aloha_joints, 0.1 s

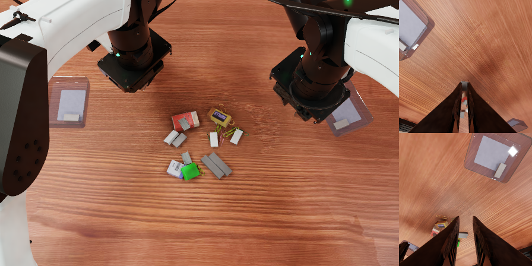R joints 20 102 73 -57 -1 66, 317 -139 85, 7 4 -100, -73 -68 -8, 25. L joints -20 119 89 -59 1 -69, 370 114 55, 2 -1 -100, 75 -66 2, 12. Camera 12 15 701, 38 0 -92, 2 -100 1
[-0.357, 2.079, 1.553, -1.028, 0.014, -1.202, 0.13, 0.343, 1.784, 1.276, -0.993, -0.013, 1.154, 0.27]

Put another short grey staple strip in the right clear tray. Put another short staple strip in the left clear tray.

[-0.259, 1.955, 1.446, -0.989, 0.020, -1.308, 0.05, 0.459, 1.827, 1.311, -0.984, -0.009, 1.121, 0.26]
